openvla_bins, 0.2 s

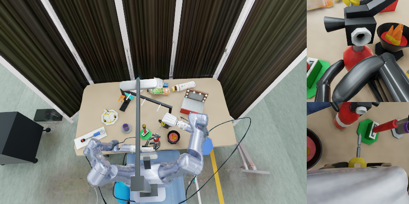R 72 165 1267, -46 47 75, -82 -55 -16, 32, tips -11 91 131, -25 113 151, -27 73 96, -43 81 86, -57 79 69. L 18 288 1263, 48 -39 78, 84 46 -28, 44, tips 22 82 129, 44 117 146, 37 72 85, 53 78 76, 67 77 62. Camera 1331, -1 -48 -88

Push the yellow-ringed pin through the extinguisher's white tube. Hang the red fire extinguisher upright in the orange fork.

128 128 128 128 128 128 0 128 128 128 128 128 128 128 128 128 128 128 128 128 128 128 128 128 128 128 128 128 0 128 128 128 128 128 128 128 128 128 128 128 128 128 128 128
